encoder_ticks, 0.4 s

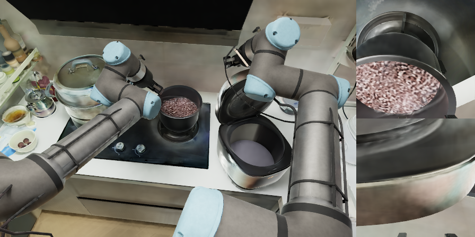R joints 68 -86 86 -125 -68 -28, 685 -307 394, 63 15 -76, -23 97 0, 38. L joints 59 -67 80 -133 -95 9, 715 -19 240, 38 -33 -86, 65 76 0, 38. Camera -15 -100 929, 64 -1 -77, -1 -100 0
2820,1073,3023,631,1272,1724,38,2723,1287,2959,533,964,2147,38

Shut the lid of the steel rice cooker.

2765,1057,3029,697,1327,1611,37,2704,1234,3007,537,974,2131,37
